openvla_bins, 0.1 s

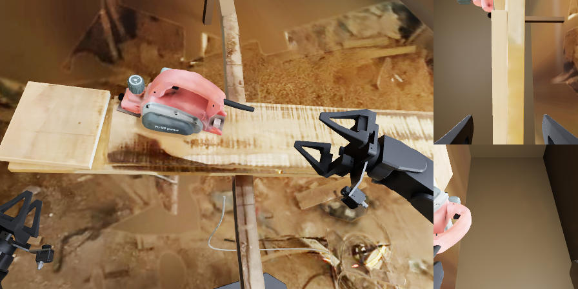R 170 -20 541, -93 -37 0, 18 -44 -88, 99. L -402 123 663, 31 -80 51, -12 50 86, 54. Camera 694, 13 -47 -87

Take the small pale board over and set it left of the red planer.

128 128 128 128 128 128 255 128 128 128 128 128 128 141
